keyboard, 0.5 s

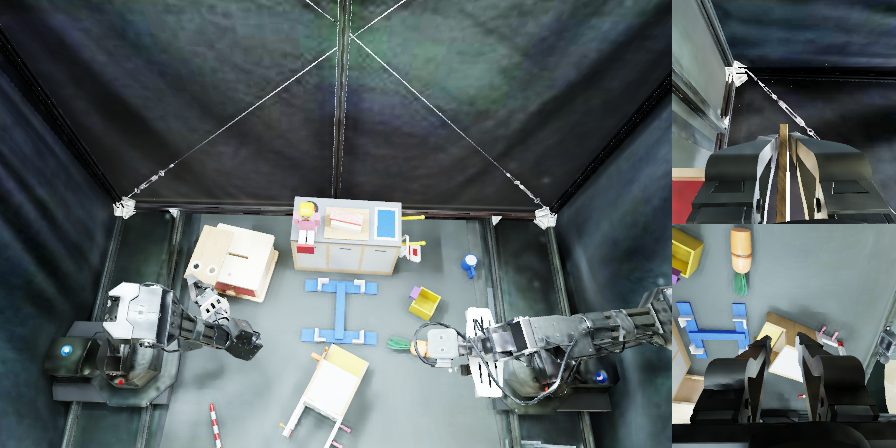R 254 952 176, -25 97 0, -1 0 -100, 19. L -315 1094 391, -71 1 70, -1 -100 1, 6. Camera 1245, 2 90 44, 100 -2 0

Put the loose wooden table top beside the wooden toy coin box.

L> a1 f19 x6
